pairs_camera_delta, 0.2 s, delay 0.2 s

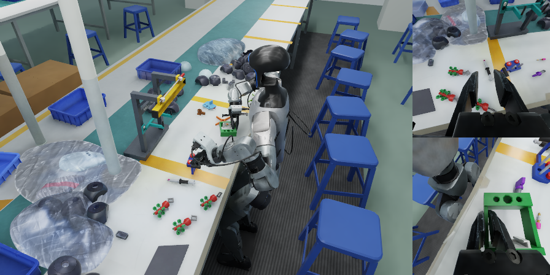R 139 -38 1367, 2 99 -11, -100 1 -4, 6. L -42 81 1018, -70 20 68, 50 -54 67, 24. Camera 893, 0 -78 -63

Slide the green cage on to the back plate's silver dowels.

R: position x=+3 y=+0 z=+2 rotation rx=-0.3 ry=+1.6 rz=-0.3 grip=-6 | L: position x=+0 y=+0 z=+0
